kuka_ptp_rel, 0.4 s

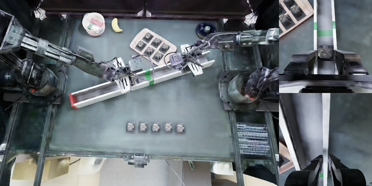R joints -25 -8 47 20 39 -59, 78 -179 62, -11 28 -95, -93 -36 0, 8. L joints -3 7 34 37 23 -53, 24 39 74, 21 -51 -83, -95 -32 -4, 31. Camera -270 -1 813, 30 2 -96, 4 -100 -1

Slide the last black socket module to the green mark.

R: GRIP(0.0)
L: PTP_REL {A1 3.68, A2 6.30, A3 -10.46, A4 -7.87, A5 1.11, A6 9.43}
L: GRIP(21.6)
